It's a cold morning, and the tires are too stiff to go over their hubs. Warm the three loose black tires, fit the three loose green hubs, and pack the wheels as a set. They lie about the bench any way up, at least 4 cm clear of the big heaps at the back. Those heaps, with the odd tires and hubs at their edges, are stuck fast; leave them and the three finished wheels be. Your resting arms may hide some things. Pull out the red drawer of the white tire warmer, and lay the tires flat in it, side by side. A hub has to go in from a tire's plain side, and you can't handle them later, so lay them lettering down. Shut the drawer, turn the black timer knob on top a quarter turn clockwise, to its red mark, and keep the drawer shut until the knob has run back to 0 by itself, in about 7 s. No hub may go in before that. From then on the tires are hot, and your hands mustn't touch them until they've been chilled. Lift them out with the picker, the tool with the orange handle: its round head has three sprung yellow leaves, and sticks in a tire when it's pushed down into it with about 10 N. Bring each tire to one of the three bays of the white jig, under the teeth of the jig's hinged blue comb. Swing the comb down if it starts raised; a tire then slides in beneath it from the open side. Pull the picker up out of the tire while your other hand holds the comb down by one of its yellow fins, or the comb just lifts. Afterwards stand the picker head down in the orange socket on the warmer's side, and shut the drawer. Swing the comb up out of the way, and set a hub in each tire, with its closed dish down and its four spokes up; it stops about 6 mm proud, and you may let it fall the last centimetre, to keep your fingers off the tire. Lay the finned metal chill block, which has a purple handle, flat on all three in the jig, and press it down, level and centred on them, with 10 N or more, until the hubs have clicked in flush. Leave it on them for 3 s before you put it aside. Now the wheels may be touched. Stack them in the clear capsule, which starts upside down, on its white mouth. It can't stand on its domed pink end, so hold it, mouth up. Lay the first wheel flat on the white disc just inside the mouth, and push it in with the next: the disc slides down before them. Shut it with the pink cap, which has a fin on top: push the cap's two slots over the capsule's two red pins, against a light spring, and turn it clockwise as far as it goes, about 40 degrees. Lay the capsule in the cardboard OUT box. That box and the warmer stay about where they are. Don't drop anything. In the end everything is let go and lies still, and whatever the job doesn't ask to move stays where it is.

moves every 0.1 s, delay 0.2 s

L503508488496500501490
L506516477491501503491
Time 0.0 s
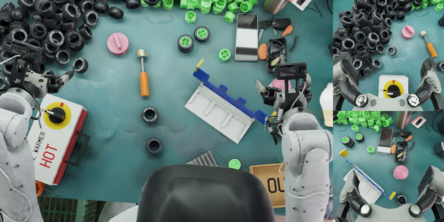C580 R576767323495561579600502505121e582760201 L427766329521558579596501473120e421753210

L509522470489501503479
L509521470489501503483
L509522469489501504489
L506514479493501503500e487493486
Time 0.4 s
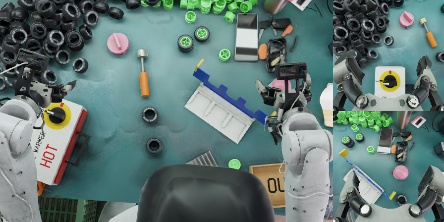C580 R576767323495561579600502505121e582760201 L428771322520566573596501473107e421753206

L507515478492500502484e483491486
L506519473490501503484
L510523468488502504489
L506515478492501503500
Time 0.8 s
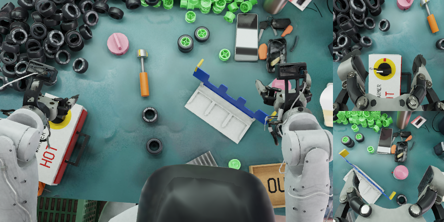C580 R576767323495561579600502505121e582760201 L430778311517575564596502473091e417751201

L507514479492501502485e482489490
L506518474490500503485e477485489
L508522468488502504489
L506515477492502503500
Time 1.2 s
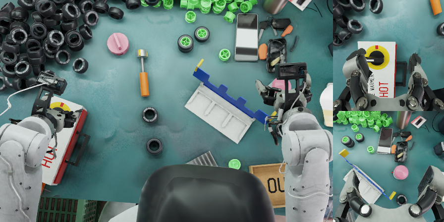C580 R576767323495561579600502505121e582760201 L433785300514585552596502472072e414748196

L506515478493501503484e484488494
L506518473491500503485e479485496
L508521469489502503490
L506515478492501502500
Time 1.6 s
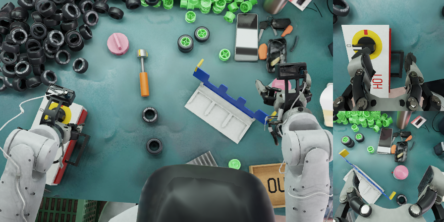C580 R576767323495561579600502505121e582760201 L435792290510591541596503470057e408744194

L505512482493501502484e484489503
L504511483493501502484e478486506
L503511484494501503489
L503510486495501502500
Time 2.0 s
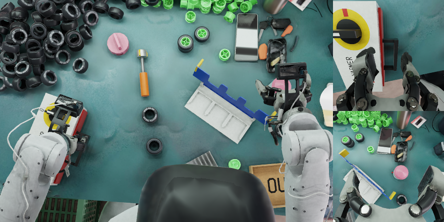C580 R576767323495561579600502505121e582760201 L438797281508595530595502469042e403740193

L503508489496501501500e485488506
L501506491497500501500e480485508
L500505492497501502500
L502505493
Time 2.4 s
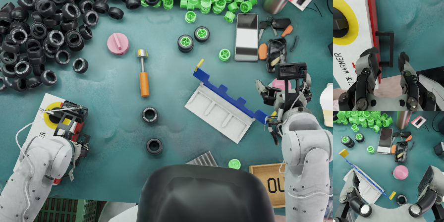C580 R576767323495561579600502505121e582760201 L439801276506597524595502469036e398737195

L501505494498500501500e487489508
L500505494498500501500e483486511
L499503496
hold
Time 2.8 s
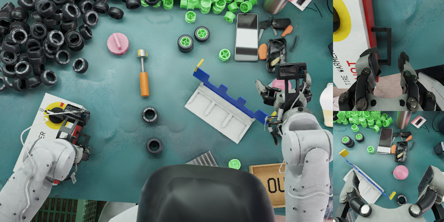C580 R576767323495561579600502505121e582760201 L439802273505598521595502468036e394733197

Le496497504
Le496497504
hold
hold
